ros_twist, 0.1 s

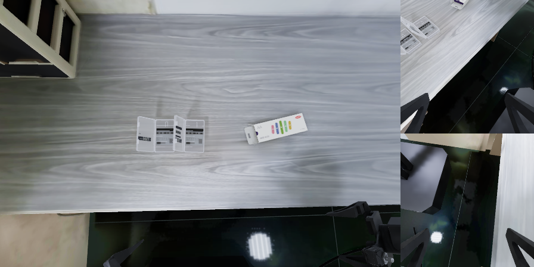R 591 -332 68, -12 63 -76, 98 19 0, 99. L 565 101 143, 48 -52 -71, -74 -68 0, 100. Base. Camera 749 20 636, 17 -3 -98, -1 -100 3

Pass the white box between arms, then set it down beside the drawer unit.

right_twist: {linear: {x: 0.000, y: 0.000, z: 0.000}, angular: {x: 0.00, y: 0.00, z: 0.00}}
right_gripper: {position: 0.099}
left_twist: {linear: {x: 0.000, y: 0.000, z: 0.000}, angular: {x: 0.00, y: 0.00, z: 0.00}}
left_gripper: {position: 0.099}
cmd_vel: {linear: {x: 0.049, y: 0.015}, angular: {z: 0.00}}
